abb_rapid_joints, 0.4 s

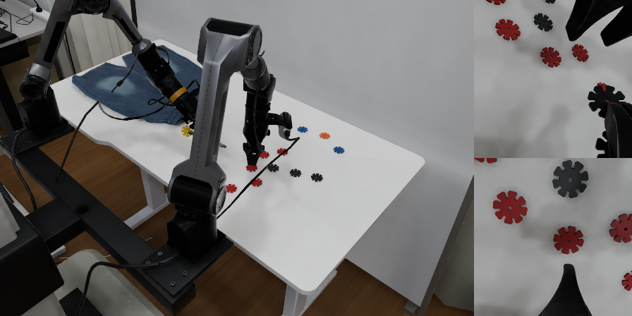R joints 19 116 -62 5 39 66, 313 -176 71, -4 5 -100, -76 -65 0, 50. L joints -37 124 -55 68 -39 -63, 273 -65 98, 7 -81 -59, -77 -41 48, 2. Camera -344 -717 794, 56 51 -66, 67 -74 0
T_ROB_R: MoveAbsJ [18.9,116.2,-62.0,4.9,39.2,65.9], vmax, fine, tool0;
T_ROB_R: g_MoveTo 49.6;
T_ROB_L: MoveAbsJ [-36.5,123.5,-54.9,68.1,-38.8,-63.0], vmax, fine, tool0;
T_ROB_L: g_MoveTo 1.6;

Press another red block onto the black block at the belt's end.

T_ROB_R: MoveAbsJ [22.2,123.8,-66.2,0.4,35.2,62.9], vmax, fine, tool0;
T_ROB_R: g_MoveTo 49.9;
T_ROB_L: MoveAbsJ [-35.3,122.7,-53.8,67.8,-41.4,-64.9], vmax, fine, tool0;
T_ROB_L: g_MoveTo 0.0;
